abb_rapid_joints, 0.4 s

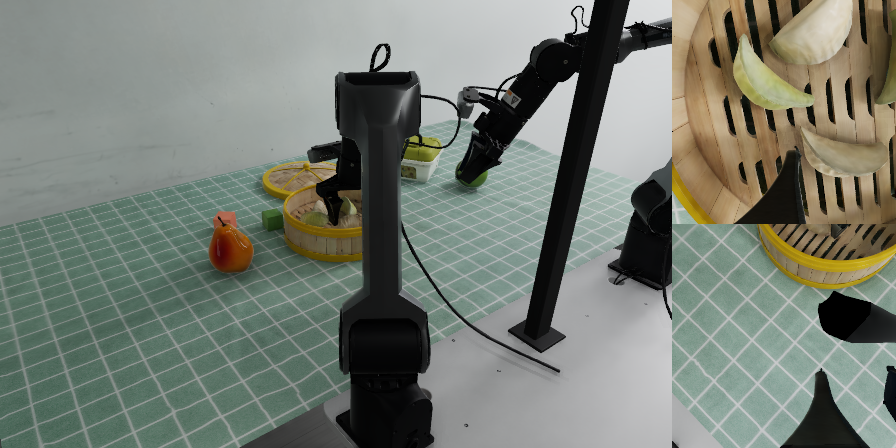R joints 45 75 -54 -1 44 2, 228 -73 162, 34 34 -88, 69 -72 -1, 37. L joints -34 116 -91 5 60 -31, 376 70 61, 16 -2 -99, -8 -100 1, 67. Camera -335 594 511, 72 -50 -47, -57 -82 0
T_ROB_R: MoveAbsJ [44.9,75.4,-54.2,-0.9,44.3,1.9], vmax, fine, tool0;
T_ROB_R: g_MoveTo 37.0;
T_ROB_L: MoveAbsJ [-33.7,116.1,-91.1,5.0,59.7,-31.0], vmax, fine, tool0;
T_ROB_L: g_MoveTo 66.7;

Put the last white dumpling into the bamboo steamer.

T_ROB_R: g_MoveTo 37.2;
T_ROB_L: MoveAbsJ [-34.3,106.0,-93.3,5.0,65.4,-30.9], vmax, fine, tool0;
T_ROB_L: g_MoveTo 67.3;
